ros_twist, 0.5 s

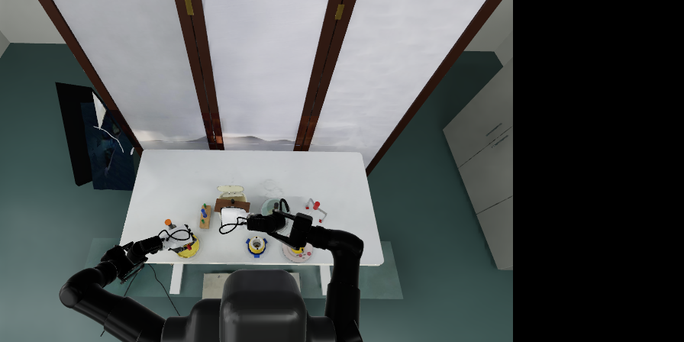R 382 70 194, -7 2 -100, 9 100 1, 26, tips -53 127 178, -58 175 195, -58 128 143, -77 133 132, -96 140 122. L 329 267 50, -22 -19 -96, 61 -79 1, 14, tips 38 119 197, 41 171 209, 43 126 150, 64 130 145, 85 133 139. Camera 22 -6 1269, 49 -1 -87, 0 -100 1

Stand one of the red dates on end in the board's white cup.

right_twist: {linear: {x: 0.004, y: 0.018, z: 0.010}, angular: {x: -0.05, y: -0.08, z: 0.12}}
right_gripper: {position: 0.024}
right_thumb: {thumb_x: 0.000, thumb_y: 0.000, thumb_z: 0.000}
right_index: {index_x: 0.000, index_y: 0.000, index_z: 0.000}
right_middle: {middle_x: 0.000, middle_y: 0.000, middle_z: 0.000}
right_ring: {ring_x: 0.000, ring_y: 0.000, ring_z: 0.000}
right_little: {little_x: 0.000, little_y: 0.000, little_z: 0.000}
left_twist: {linear: {x: 0.018, y: -0.106, z: 0.074}, angular: {x: -0.84, y: 0.44, z: 0.74}}
left_gripper: {position: 0.000}
left_thumb: {thumb_x: 0.000, thumb_y: 0.000, thumb_z: 0.000}
left_index: {index_x: 0.000, index_y: 0.000, index_z: 0.000}
left_middle: {middle_x: 0.000, middle_y: 0.000, middle_z: 0.000}
left_ring: {ring_x: 0.000, ring_y: 0.000, ring_z: 0.000}
left_little: {little_x: 0.000, little_y: 0.000, little_z: 0.000}
